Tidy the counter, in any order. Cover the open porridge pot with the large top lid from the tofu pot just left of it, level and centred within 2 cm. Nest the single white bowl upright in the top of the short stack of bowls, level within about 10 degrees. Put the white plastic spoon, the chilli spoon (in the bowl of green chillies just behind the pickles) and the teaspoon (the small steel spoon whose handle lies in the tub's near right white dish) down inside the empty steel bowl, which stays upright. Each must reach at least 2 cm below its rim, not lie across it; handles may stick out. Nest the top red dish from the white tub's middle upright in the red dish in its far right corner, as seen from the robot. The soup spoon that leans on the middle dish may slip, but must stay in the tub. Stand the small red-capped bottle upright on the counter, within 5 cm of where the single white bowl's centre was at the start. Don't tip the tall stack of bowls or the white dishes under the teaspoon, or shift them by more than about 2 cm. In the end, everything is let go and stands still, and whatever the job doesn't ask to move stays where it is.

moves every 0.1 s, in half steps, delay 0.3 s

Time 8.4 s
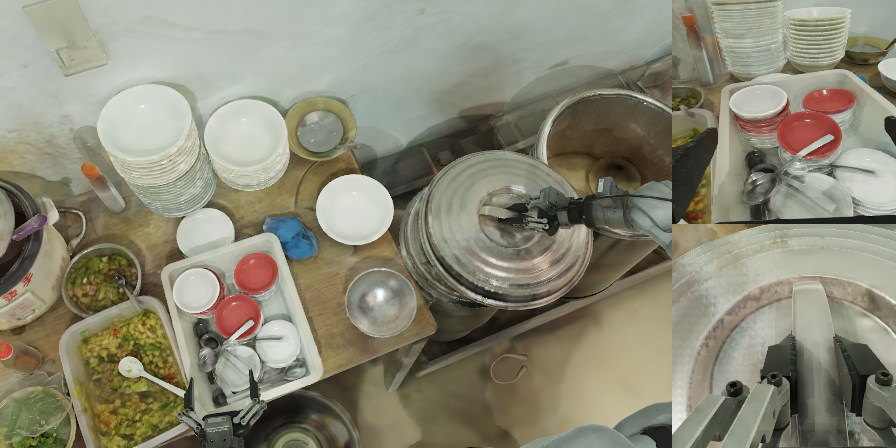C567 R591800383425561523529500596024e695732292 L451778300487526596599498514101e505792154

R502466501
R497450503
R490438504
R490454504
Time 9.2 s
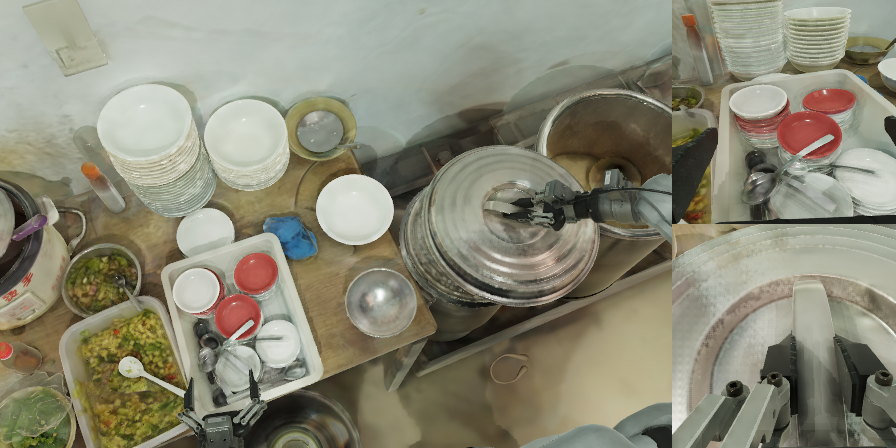C567 R592793383425563523529501596024e696735290 L451778300487526596599498514101e505792154

R495484502
R495488502
R496494500
R497496501
hold
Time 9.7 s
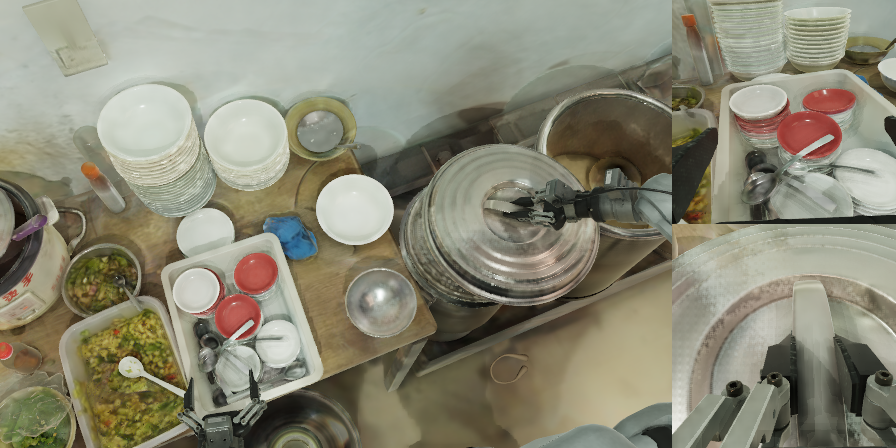C567 R592792383425562523529500596024e696735290 L451778300487526596599498514101e505792154

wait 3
R519500512500504500490
R538500524500510500490
R573500544500520500490
R594500555500524500490
R608498564500528500490
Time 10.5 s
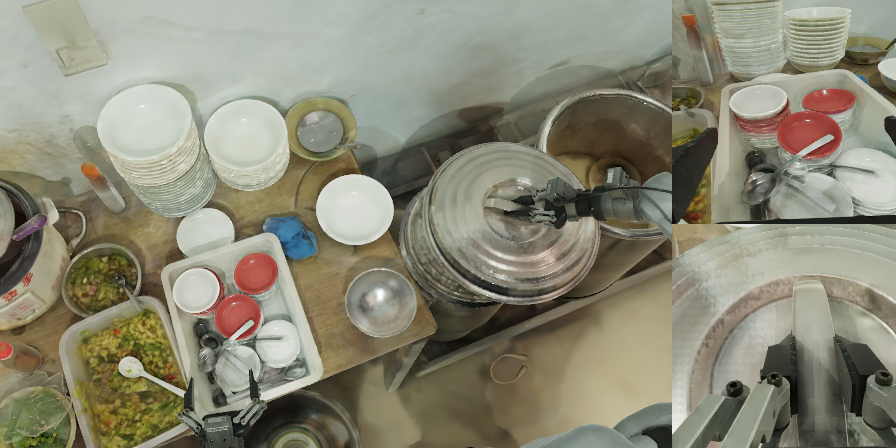C567 R593791385425562524530500595024e696736289 L451778300487526596599498514101e505792154

R611498568500530500490
R615500569500530500490
R617500568500530500490
R617500568500530500490
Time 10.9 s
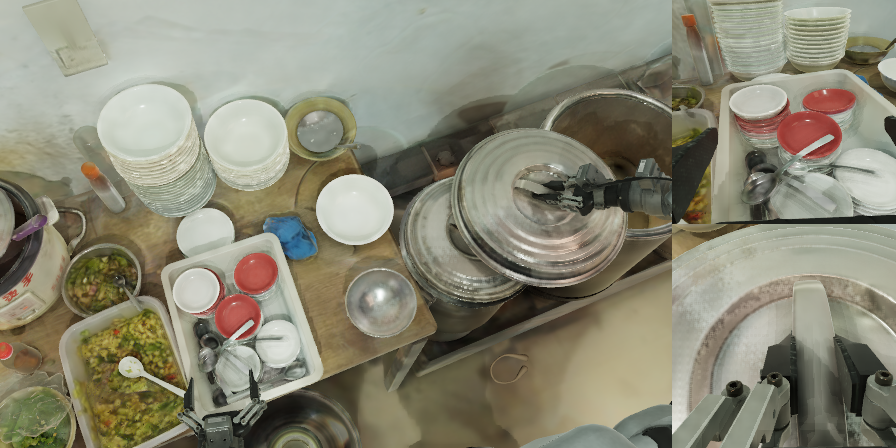C567 R611791395430562536546500589024e697741284 L451778300487526596599498514101e505792154

R617500568500530500490
R617500568498532499490
R615500567498530499490
R612500564500528500490
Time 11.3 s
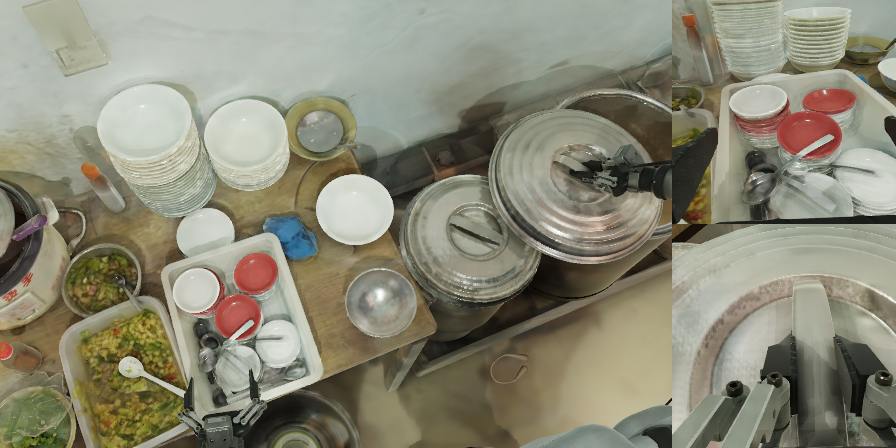C567 R634791409439561550563500578024e697743283 L451778300487526596599498514101e505792154

R617504564501530498490
R598516552499524497490
R576528541498518499490e493460527
R543538521498510499490
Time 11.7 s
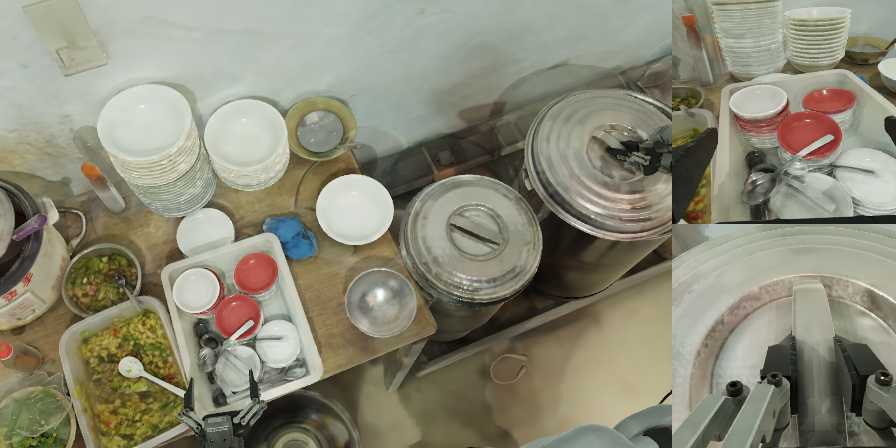C567 R656790422450561561578500563024e697741285 L451778300487526596599498514101e505792154

R525546503497506497490
R507544494
R501534496
R501520498
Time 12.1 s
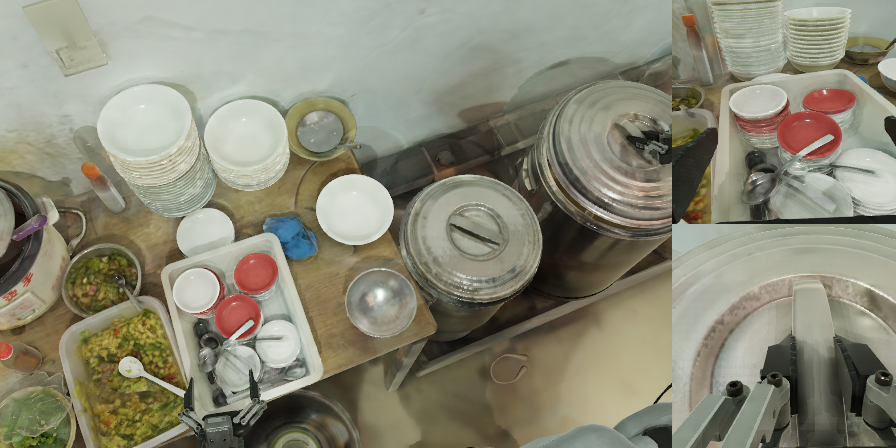C567 R668794430457561567584500554024e696735290 L451778300487526596599498514101e505792154

R505512498
R505508498
R503508497
R503508499
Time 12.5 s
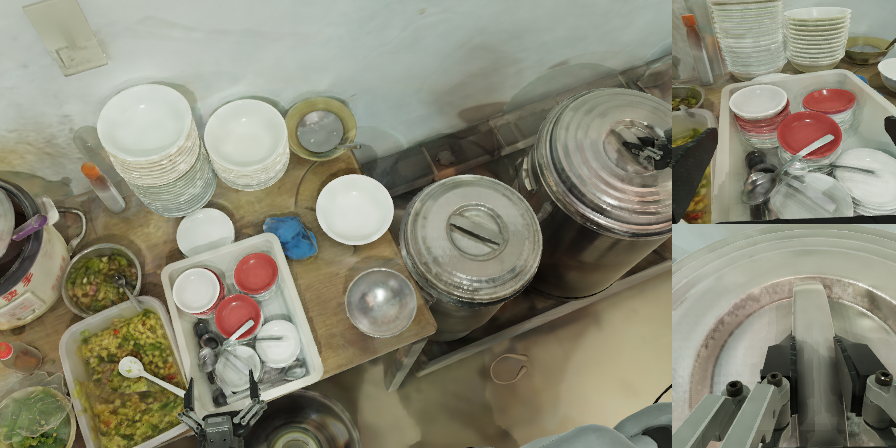C567 R668798429457561567584500554024e695734290 L451778300487526596599498514101e505792154

R503508499
R503506497
R503504499
hold
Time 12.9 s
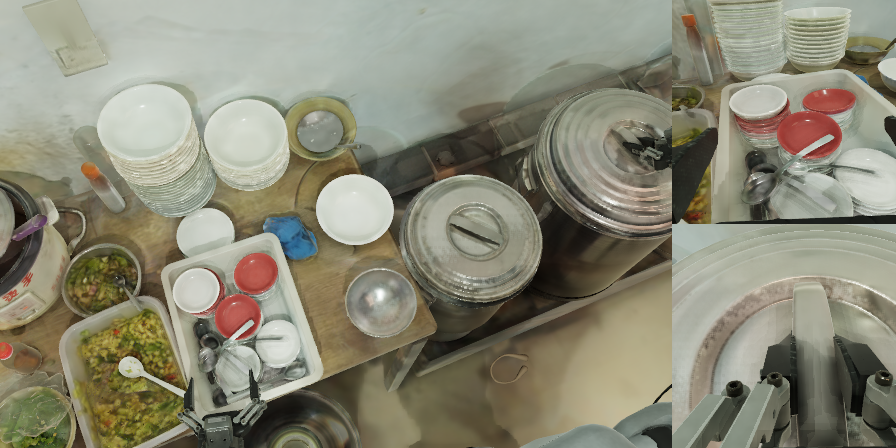C567 R669799429457561567584500554024e695734291 L451778300487526596599498514101e505792154

hold
hold
R501500498500500500526
R501500498500500500526
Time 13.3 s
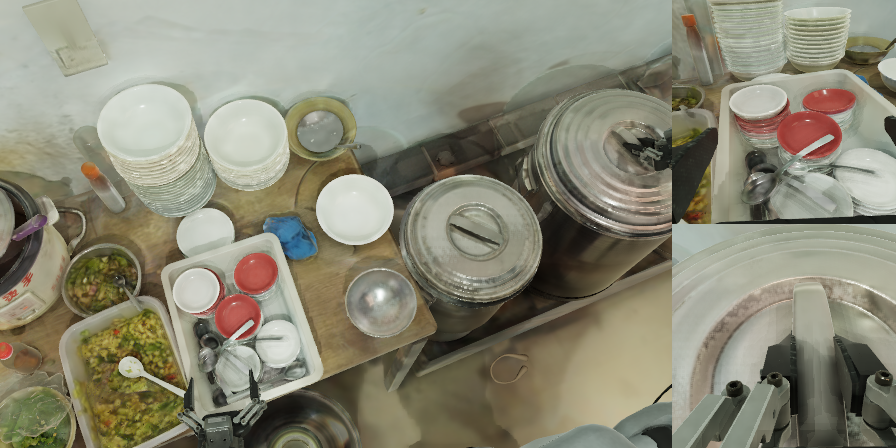C567 R669799429458561567584500554024e695734291 L451778300487526596599498514101e505792154

R501502498500500500523
R501506496498500499507
R502484494
R502460494
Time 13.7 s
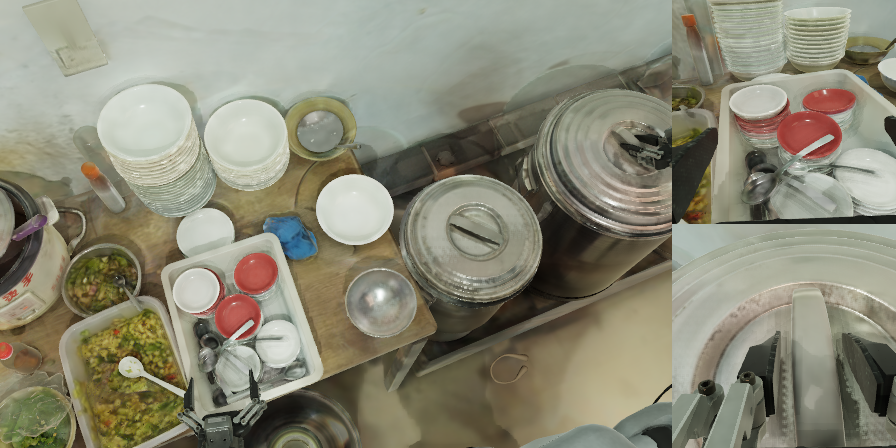C567 R669798430458561567584500554045e695734290 L451778300487526596599498514101e505792154

R493422495
R486402492
R435424485497498507500
R390460478493496508500
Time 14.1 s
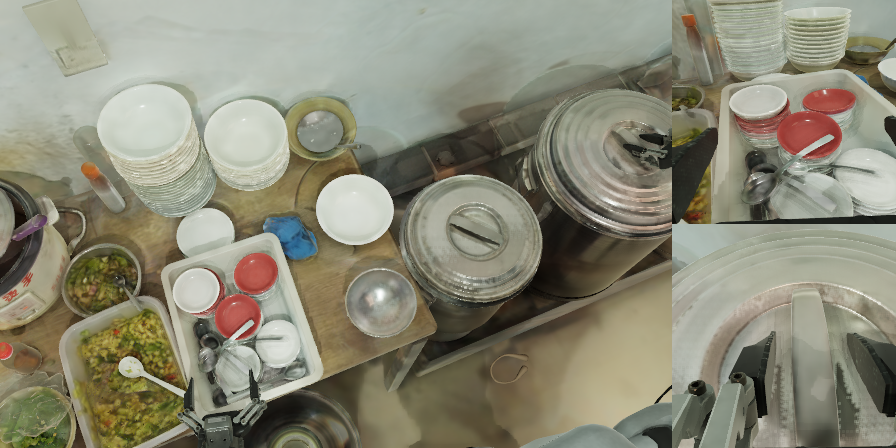C567 R670794428459563566584500554049e696736289 L451778300487526596599498514101e505792154

R366494468489496506500
R363506467488496508500
R360512464488494508496
R361516464487496506500
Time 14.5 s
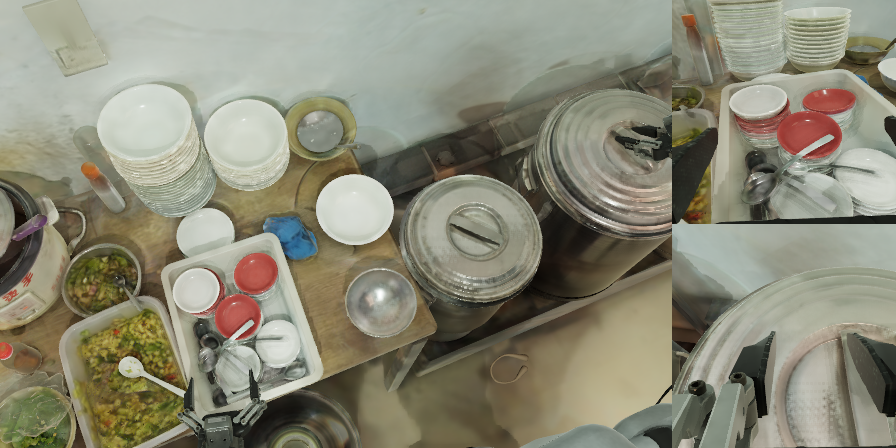C567 R656783425456564563584505553049e696740286 L451778300487526596599498514101e505792154

R360514464487496506495
R362518462487494506500
R367522462487496506500
R367522462487496506500
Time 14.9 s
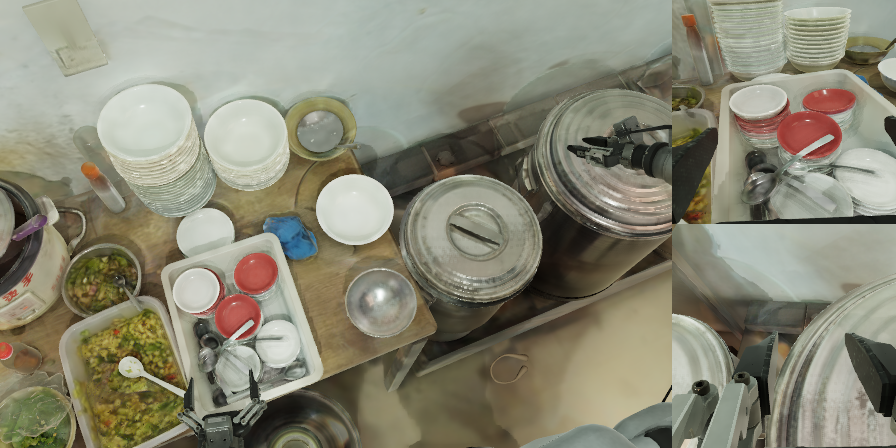C567 R629785419451566557583516553046e696736289 L451778300487526596599498514101e505792154

R367522460487494506500
R368524463486496503500
R370526464486496503494
R369524461485496505494e441446567
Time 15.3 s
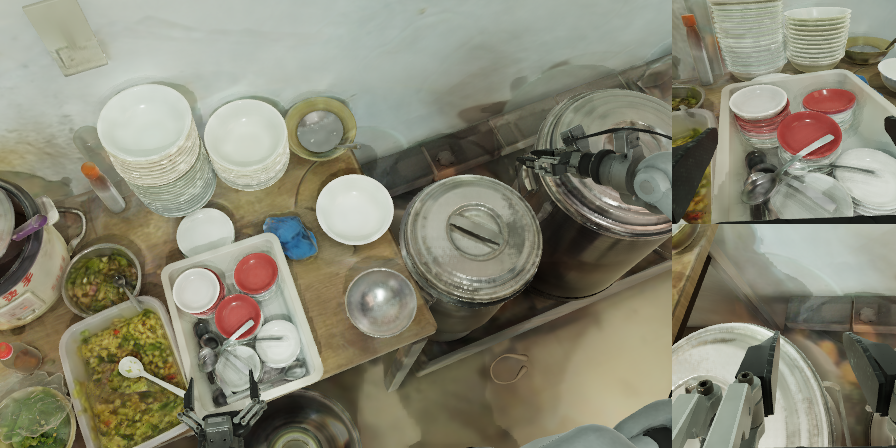C567 R601787412446567550581526553044e691725298 L451778300487526596599498514101e505792154

R373524462487496506494
R368520465487496506500
R368522465487496506500
R369520467487496506500
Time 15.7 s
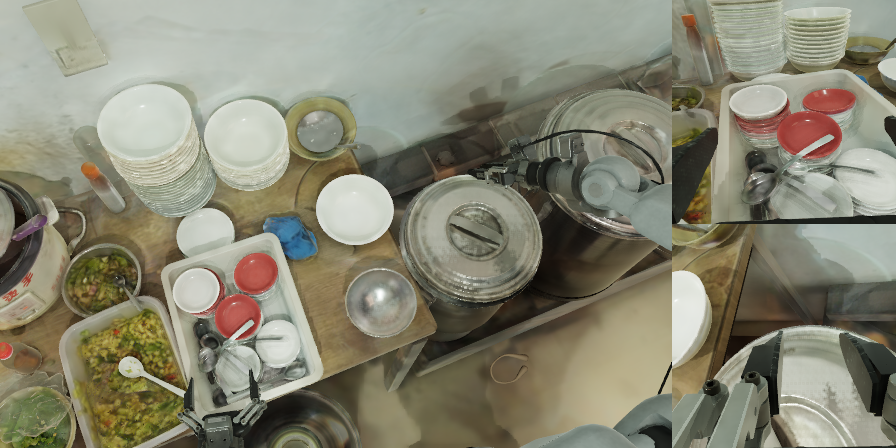C567 R578790407443569544579534551039e682713310 L451778300487526596599498514101e505792154

R386536483487498506500
R401546499490498504500
R437548512492500503500
R462538515495500502500
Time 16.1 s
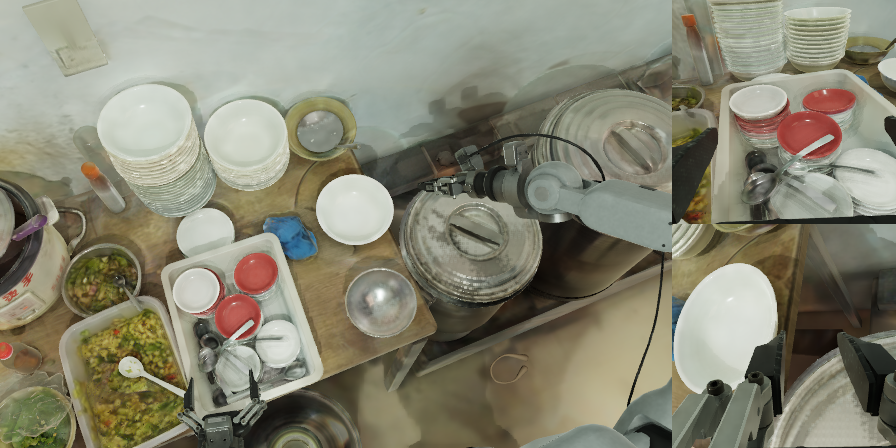C567 R547794399438570535576544548037e665706324 L451778300487526596599498514101e505792154

R487520512
R496506505
hold
hold
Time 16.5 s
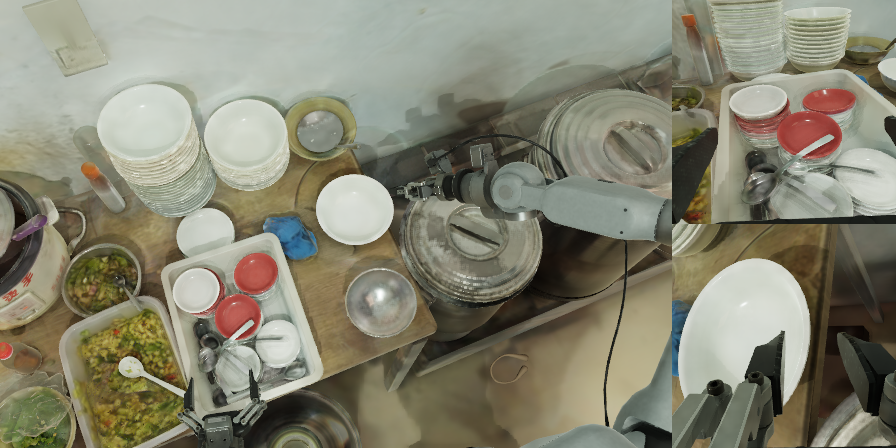C567 R535802401436570531575548546037e653707332 L451778300487526596599498514101e505792154

hold
R487512506
R473524509
R463538511500500500493
R461544517500500500493
R468540515500500500493
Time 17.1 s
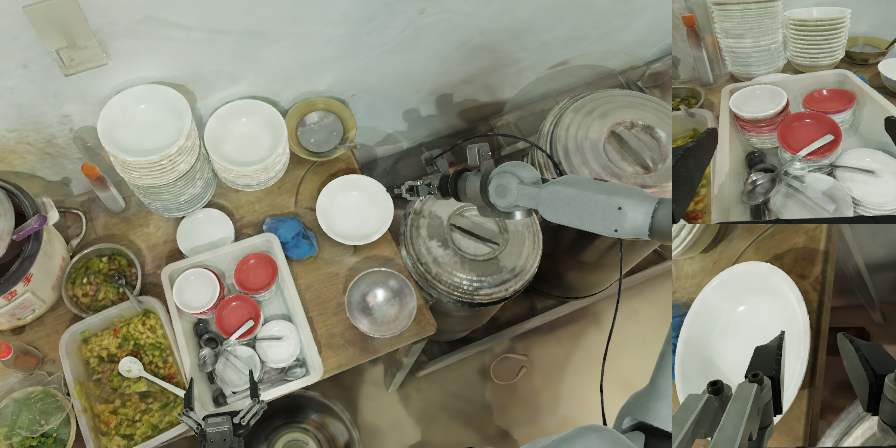C567 R533804402436570531575548546037e650708334 L451778300487526596599498514101e505792154

R474530516
R487514510500500500470
R497504503500500500471
R501500503500500500482e506510500
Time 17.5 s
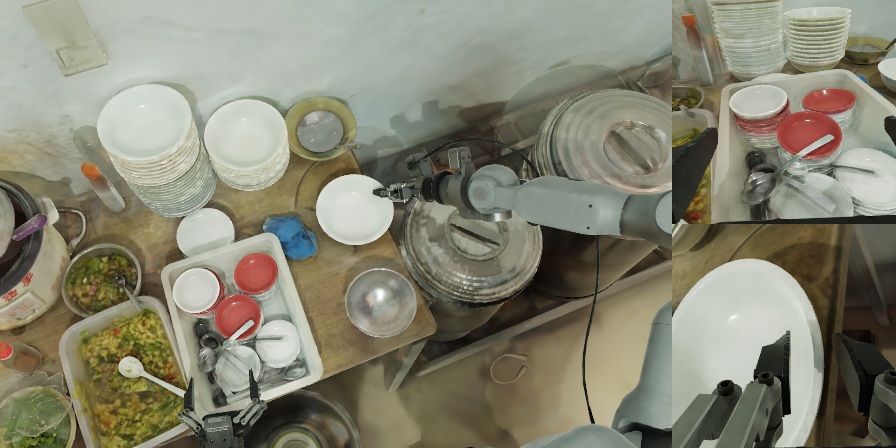C567 R526811404435570531574548547030e642712338 L451778300487526596599498514101e505792154

R500502500500500500493e506510500
R500500500500500500493
R502500501500500500493
R499486497
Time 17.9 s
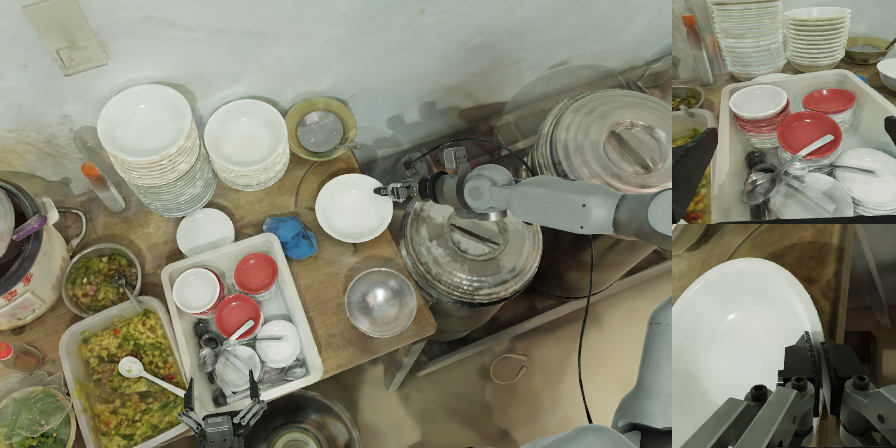C567 R525812405435570531574548547008e640713339 L451778300487526596599498514101e505792154

R496474494
R493452491
R491438490
R488442491
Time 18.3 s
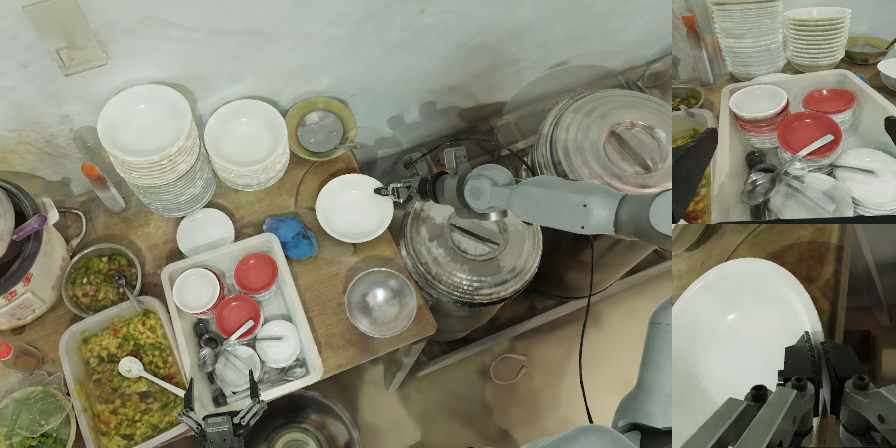C567 R525812405436570531574548546008e641713338 L451778300487526596599498514101e505792154

R490454492e518498492
R496476494e514506497
R496488499
hold
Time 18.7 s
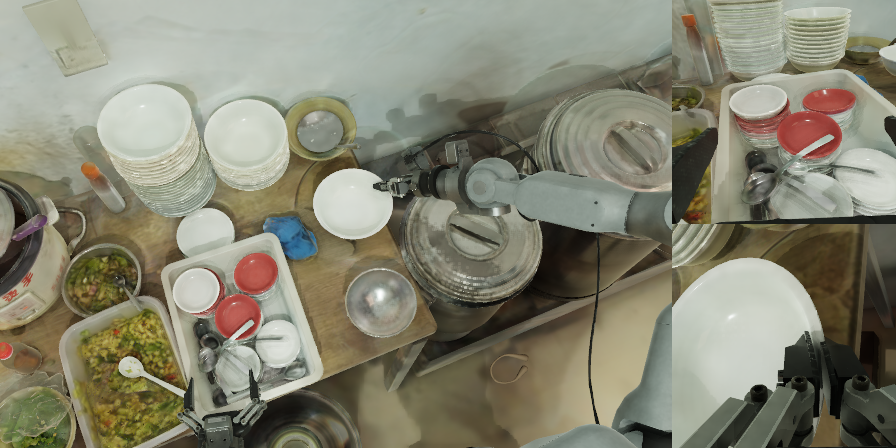C567 R524802403436570531575548546008e643709337 L451778300487526596599498514101e505792154

hold
hold
hold
hold
R496482499501502498493
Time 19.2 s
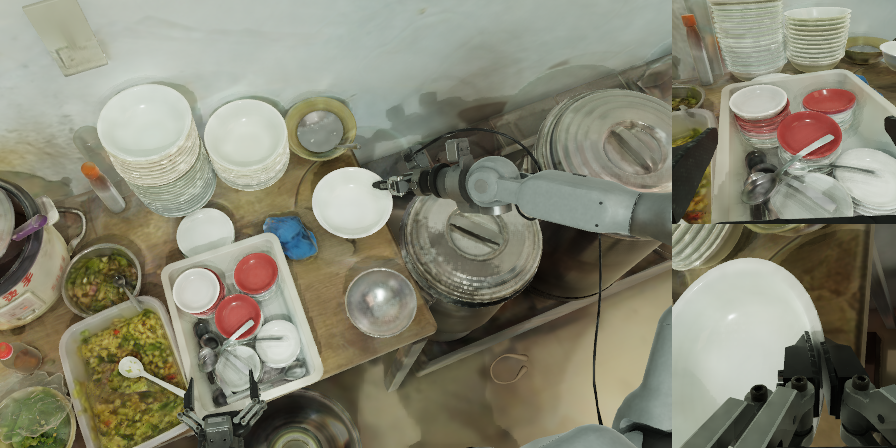C567 R524800402435570531574548547008e645709336 L451778300487526596599498514101e505792154

R495464496501506498493
R484424491501508503493
R481400488501510503493
R467382496504514501493e506478491
R456376502504516501493e492484499
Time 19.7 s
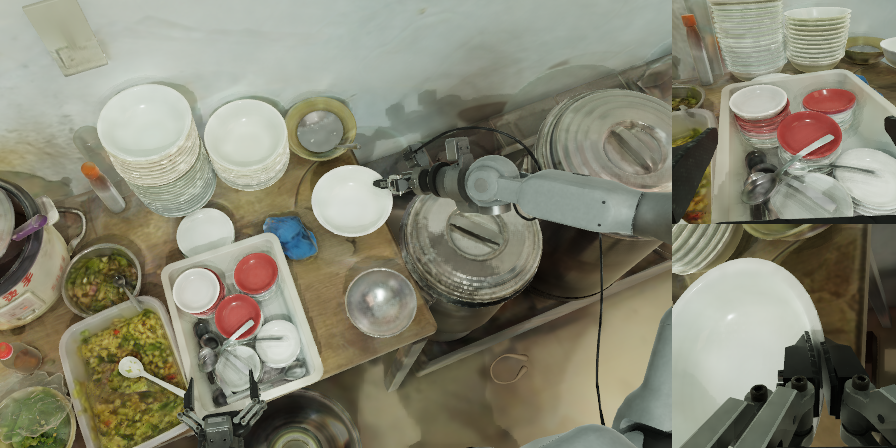C567 R524796402437571533576547544008e645708336 L451778300487526596599498514101e505792154

R427396521503516503493
R410418542504516501493
R400452562504516501493e395514531
R401472577504518501493e388540533
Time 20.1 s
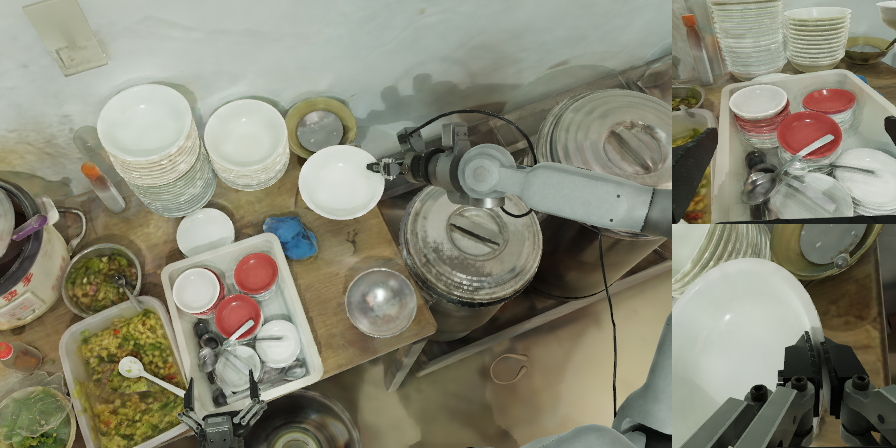C567 R517775402441571540581547535008e643704335 L451778300487526596599498514101e505792154

R400494579501518503493
R398492578501516503493
R403492582501516503493
R407492583502518501493e353558491
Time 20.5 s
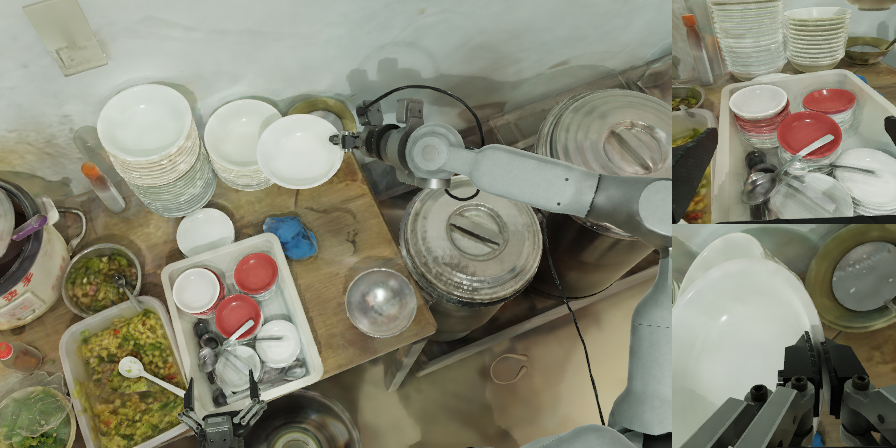C567 R497767413446570548584546527008e622705340 L451778300487526596599498514101e505792154

R428514566502514501493e380572489
R444540544498512506493
R474556528497508501493
R484556513
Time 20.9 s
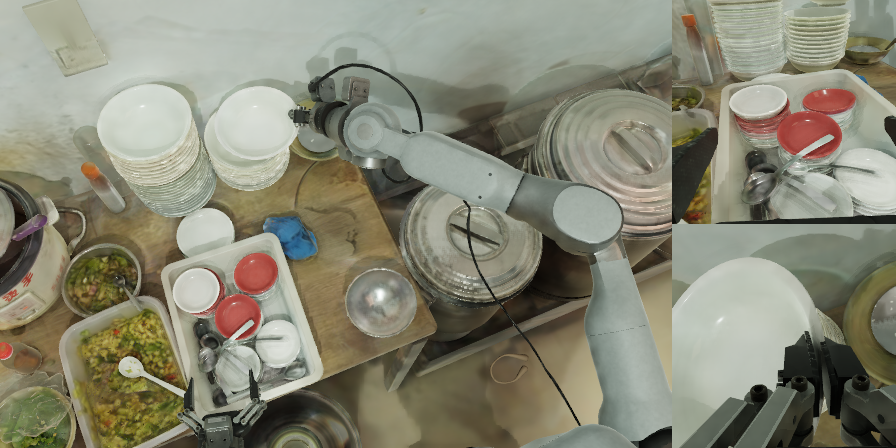C567 R477766427451569554587546521008e595712340 L451778300487526596599498514101e505792154

R495542507e489546500
R497532503e497544503
R490516494
R496504499
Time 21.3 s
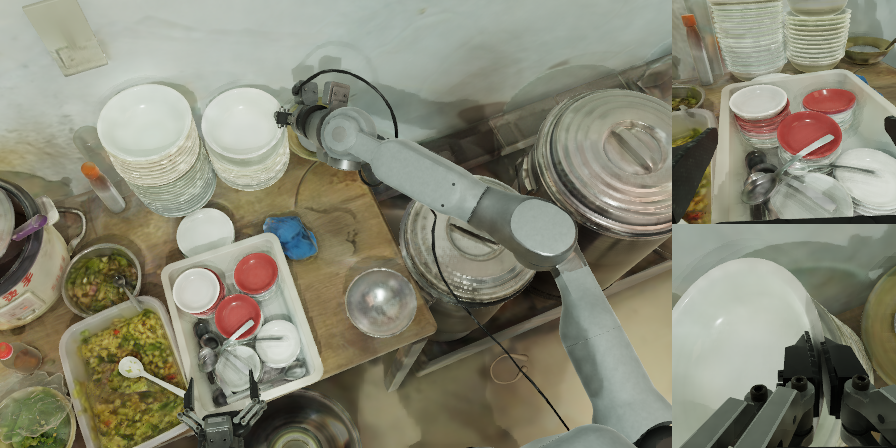C567 R471776432453569556587546517008e583721338 L451778300487526596599498514101e505792154

hold
hold
hold
hold
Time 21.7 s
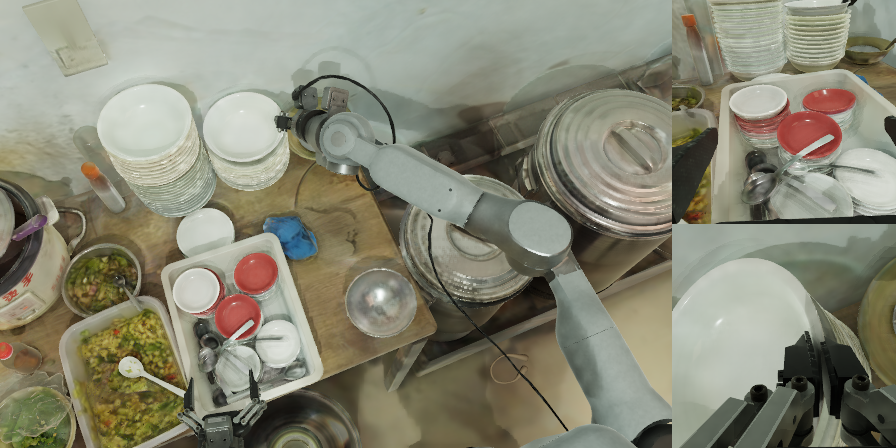C567 R471779431453569555587547516008e583726338 L451778300487526596599498514101e504792154

R496496499502500501514 L478500502498496499500
R492496499502500501510 L456500502494490498500
R494498498500498500508 L419496504493482497492e437486507
L396494506491478494492e416478510
R508488490 L376500504487474495487
R516478483 L365496504487472495491
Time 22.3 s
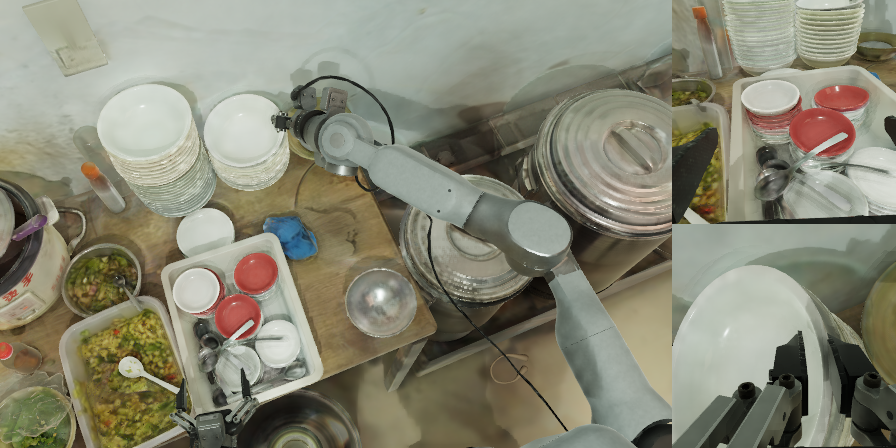C567 R470778431453568556587547516016e582726338 L447779300484528595599497517101e502792156

R525458469e554496517 L364494506487472495488e376416503
R529450460e562496518 L364502506483472493492e379406508
R544438442 L363506504483472493488
R565432433502496501500 L361502503485472494492
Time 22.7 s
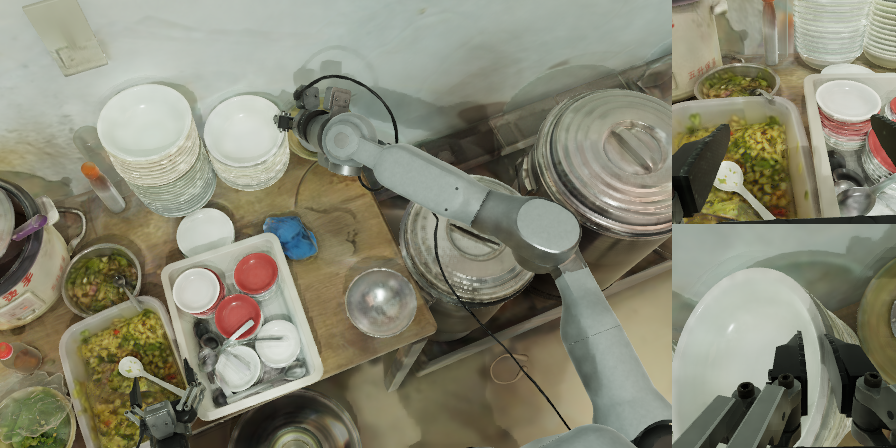C567 R473775430453569556587546516017e588725339 L420777302467537587593494537086e481785159

R592448442508492501500 L362500506485472494488e408414541
R608478446510490502500 L362500506485470494492e409394544
R624504454509490499506 L359506502485470494489
R622510454510488497506 L360514500483470493493
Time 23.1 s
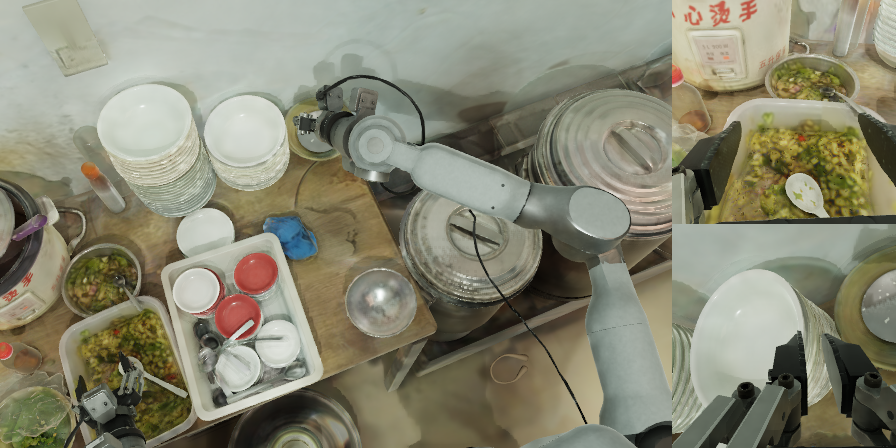C567 R485763420452567556587547517017e606723343 L393777303453547575583494556073e460768164

R621512456510488497508 L371526498485472494494e431206580
R621514456510490497505 L381536491484474498500e456210610
R623514456509490499505 L407548485480480501500e478322610
R623514456509490499500 L442548490483488500500
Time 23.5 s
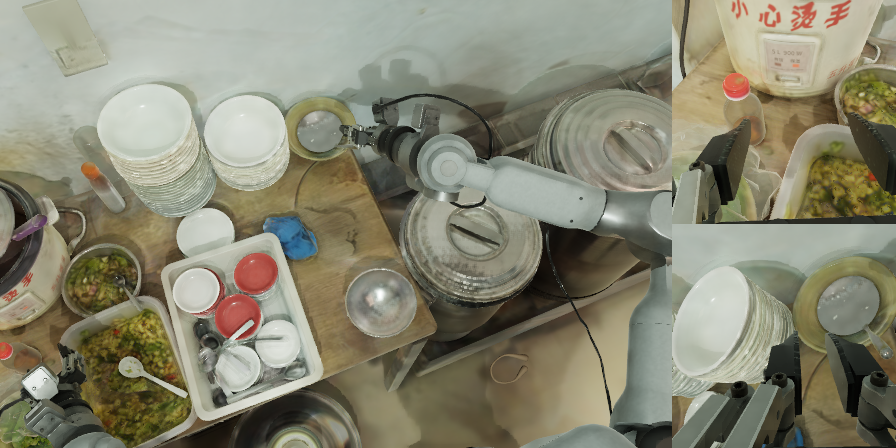C567 R507761414449563558585546525021e633723342 L371778305444556561572495570063e444746173

R626514460509492499505 L473528492494494498500
R624514459509490499500 L489502500
R626514460508490497506
R627514462507492498500
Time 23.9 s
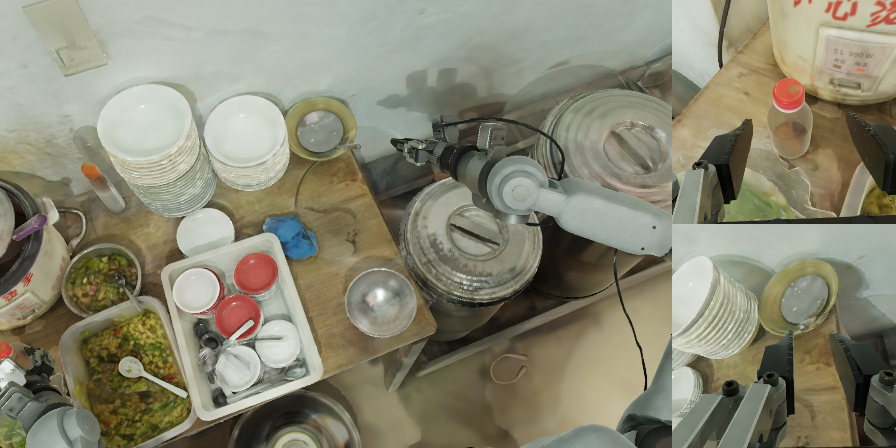C567 R536762407445558560583543534027e663726329 L353785304438562548561500579061e438708190

R624512463509492499506
R628516465509494499500
R612514467507494498500
R600512471504494500500
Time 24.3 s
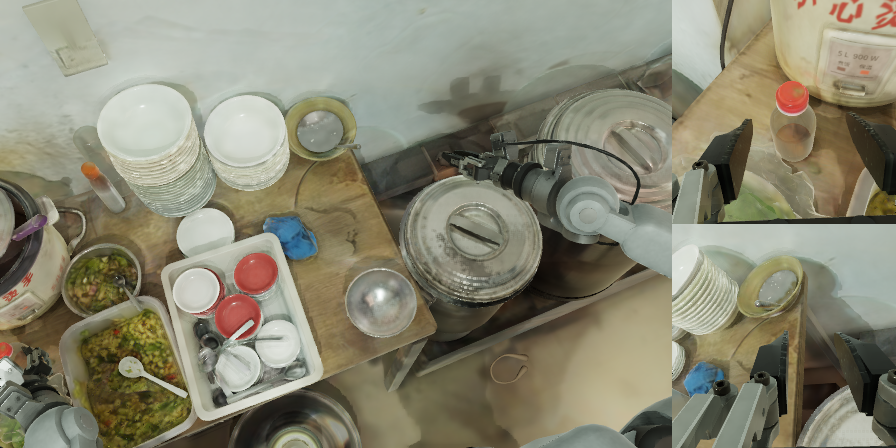C567 R562763400441554560581540543034e685729308 L352785304438562548561500579061e438707191

R573508479504496500500
R559510487
R526508489
R510508496
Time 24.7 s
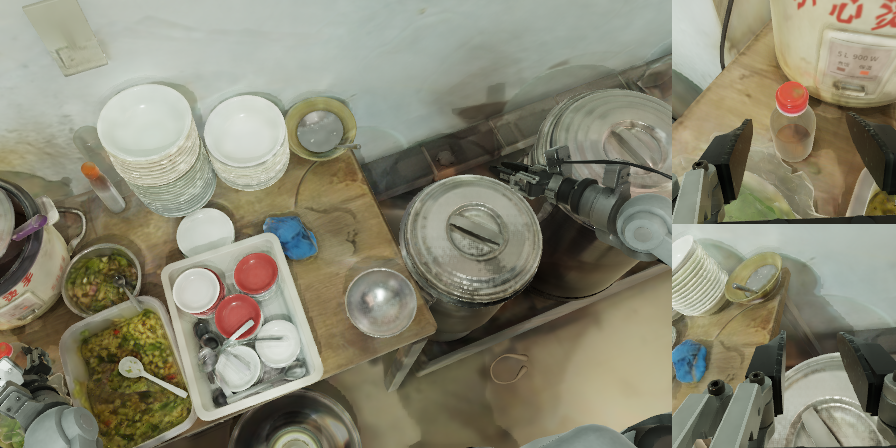C567 R583764394438550561579537550036e697730286 L352785305438562548561499580061e438707191

R499506497
R499506497
R501506498
R501506498
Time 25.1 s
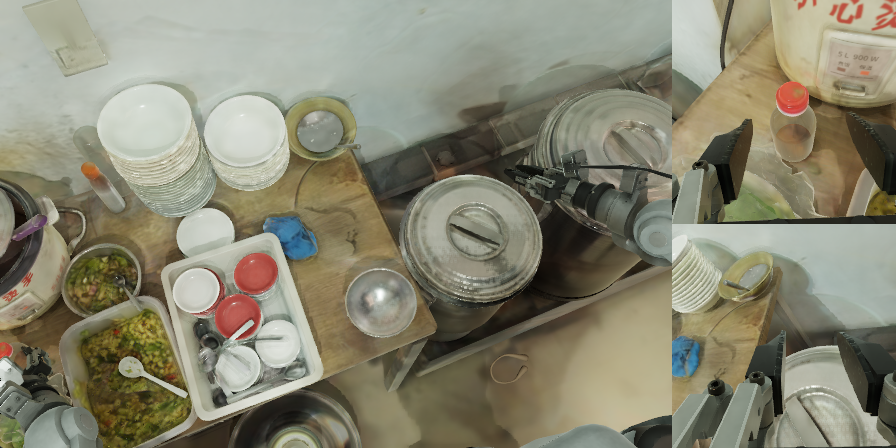C567 R589765393438550561579536550036e699731280 L352785304438562548561499580061e438707191

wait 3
L486512509
L474524518
L458538524497500501494
L450548529497498501494
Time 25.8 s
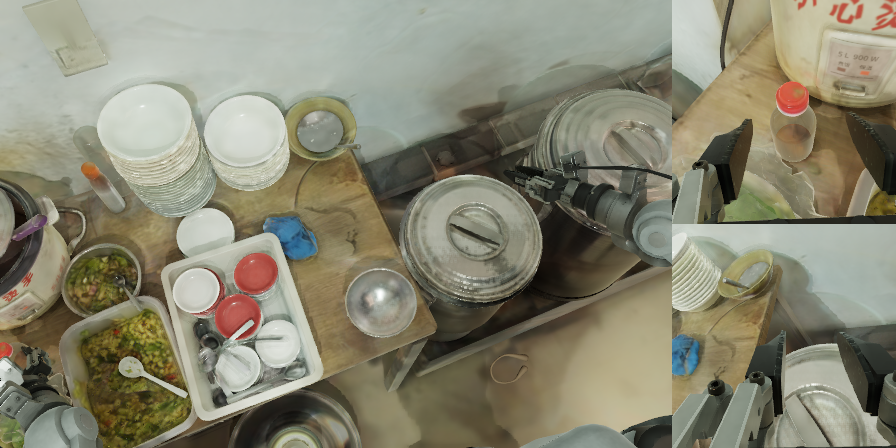C567 R589765393438550561579536550036e699731280 L352785305438562548561499579061e438707193

L456542524497498501491
L468532515497500501494
L483516506498500499460
L495504502498500499460
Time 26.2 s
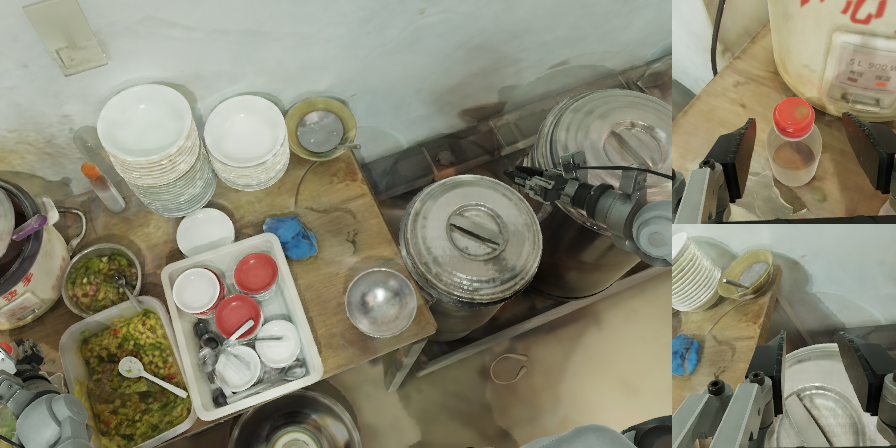C567 R589765393438550561579536550036e699731280 L344792311438561548561499579055e436705205

L499498502500500500471
L501500503500500500482
L501500503500500500482
L501498503500500500482
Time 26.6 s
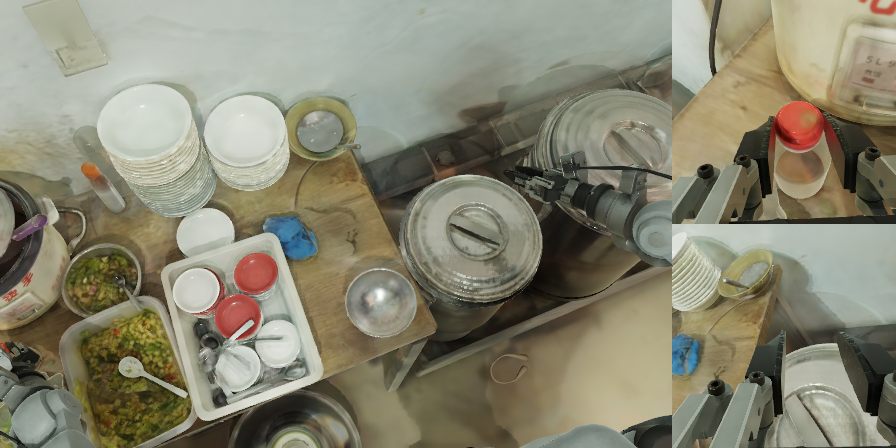C567 R589765393438550561579536550036e699731280 L341795312438562548561500580031e436706210

L501484503
L500470500
L499446502
L500434500
L499436502
L500448500e503496477
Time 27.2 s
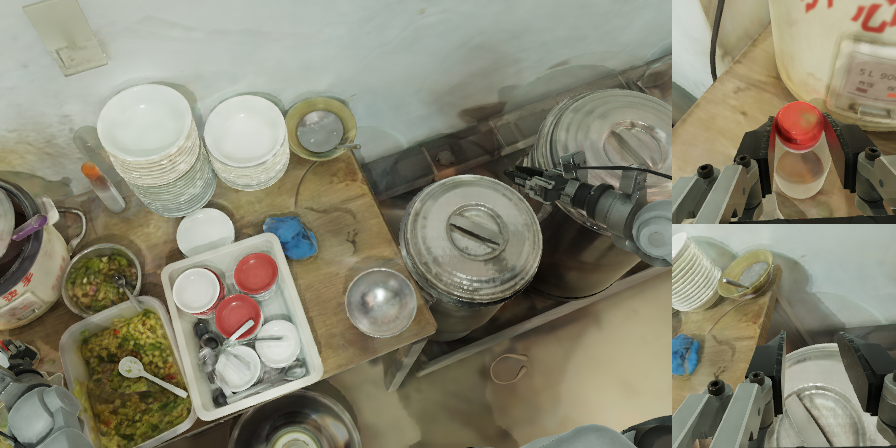C567 R589765393438550561579536550036e699731280 L341791312438562547561500579031e436705209

L501476498e500504485
L502492501
hold
hold
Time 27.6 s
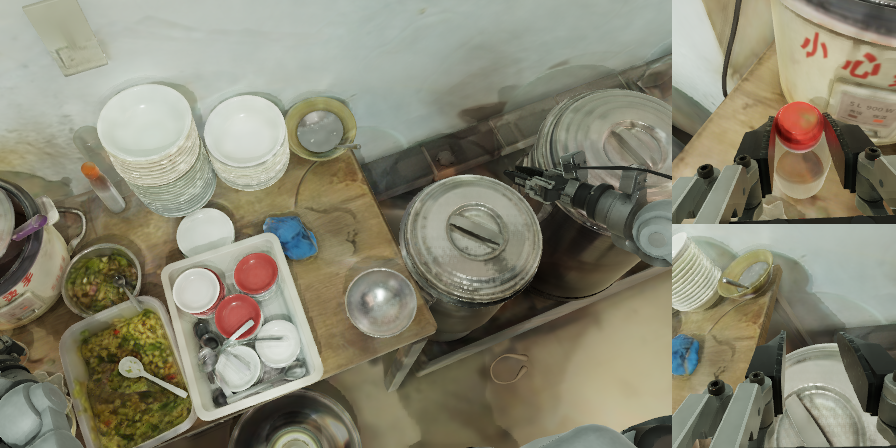C567 R589765393438550561579536550036e699731280 L341781312438562547561500580031e437703205

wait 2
L510482502500502500490
L520464504500504500490
L541432512502510501490
L559414515502516501490
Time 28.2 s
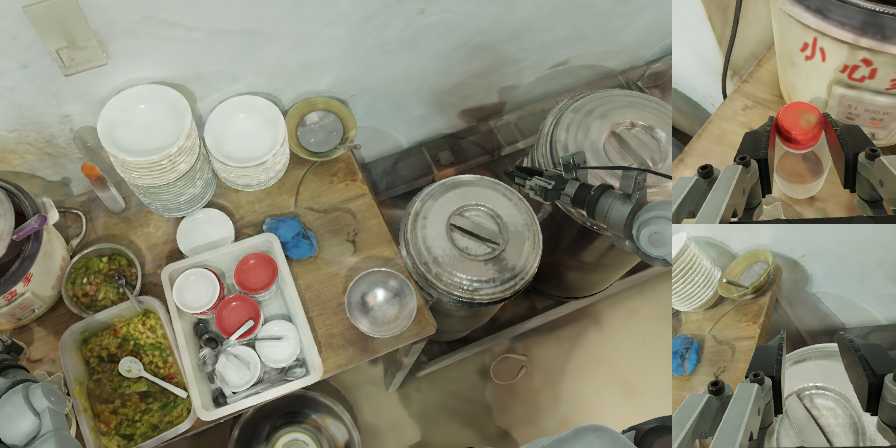C567 R589765393438550561579536550036e699731280 L341780312438562548561500579031e437703204

L586424532502518501490
L608444547502518501490
L625478558501520498490
L626494561501520498490
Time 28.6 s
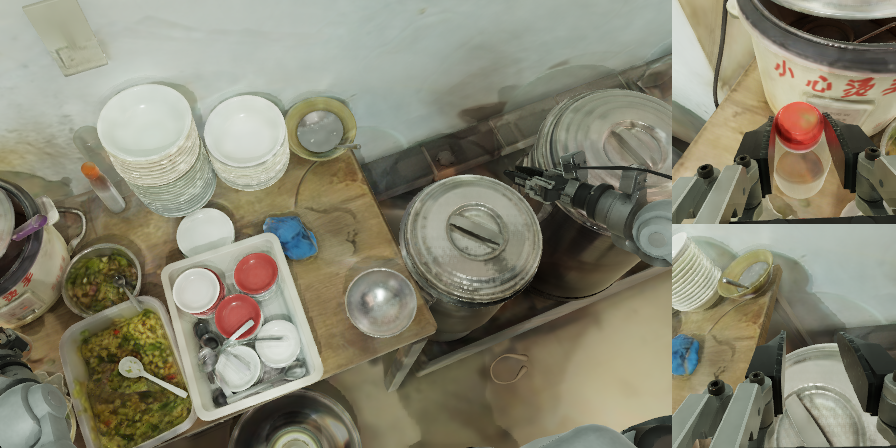C567 R589765393438550561579536550036e699731280 L350767314441562552567501575031e439701197

L626500561500520500490
L626496563502520501490
L628498562500520500490
L627500559500518500490
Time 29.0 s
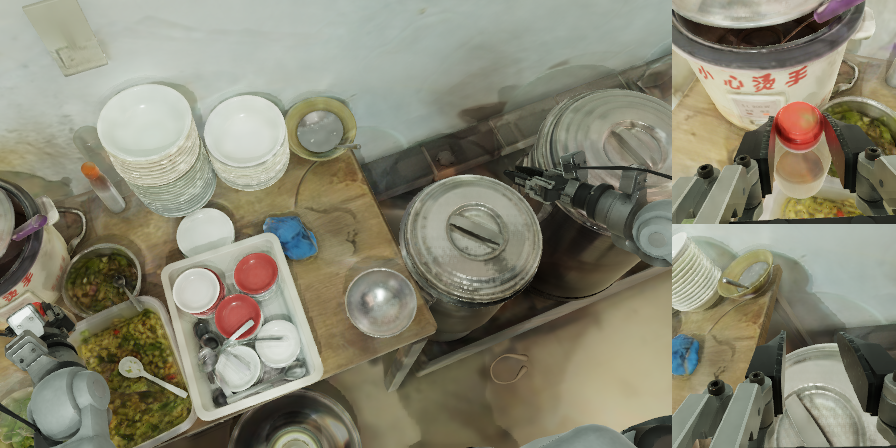C567 R589765393438550561579536550036e699731280 L373763324449562559575500566031e440699194

L627500559500518500490
L627502559500520500490
L627502559500520500490e502482544
L627504559498518499490e502484550
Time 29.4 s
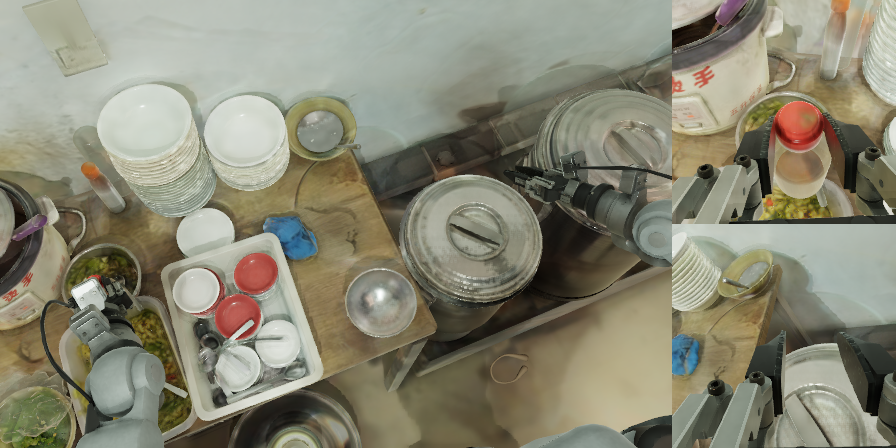C567 R589765393438550561579536550036e699731280 L398762336456562565583500556031e441695198

L629504560498518499490
L626500561500520500490
L625502558500520500490
L623502558500518500490
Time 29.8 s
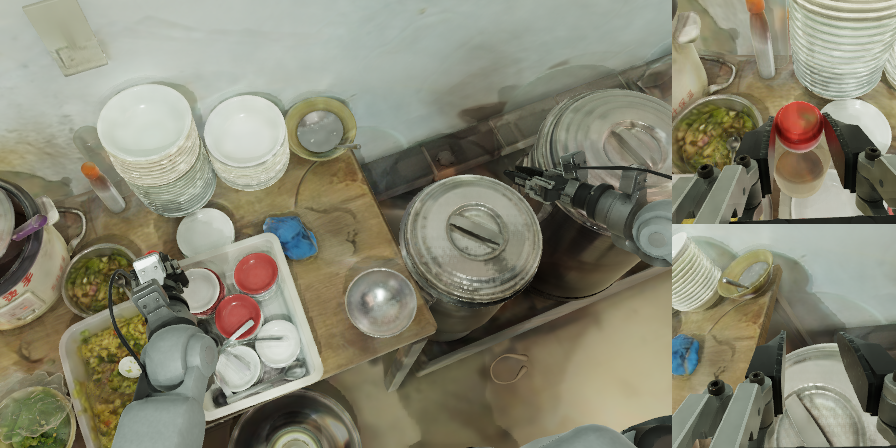C567 R589765393438550561579536550036e699731280 L423762348465562570589500545031e442691207

L626502557500518500490
L624502556500518500490
L623504558500518500490
L623502558500518500490e523494578
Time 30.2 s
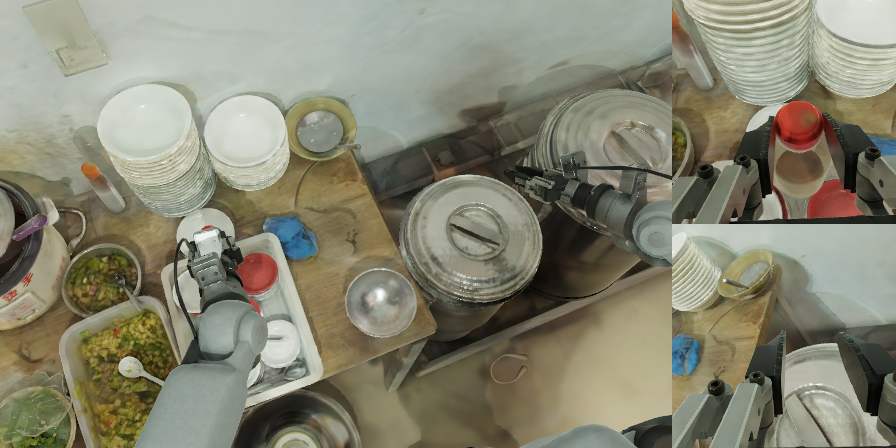C567 R589765393438550561579536550036e699731280 L447762360474562574594500533031e445685221

L621500559500518500490e525498577
L620498561500518500490
L620506561500518500490
L618512560500518500490
